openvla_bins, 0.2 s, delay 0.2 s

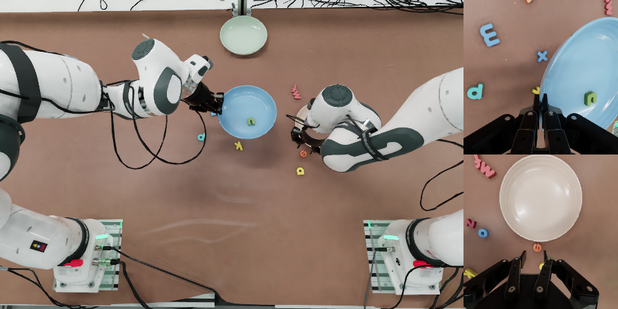R 261 -21 1046, 1 33 94, 86 48 -18, 44. L -45 -146 991, 48 29 83, 88 -14 -45, 6. Camera 1044, -2 -33 -94

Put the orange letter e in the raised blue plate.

129 130 135 128 128 128 127 128 128 128 128 128 128 1
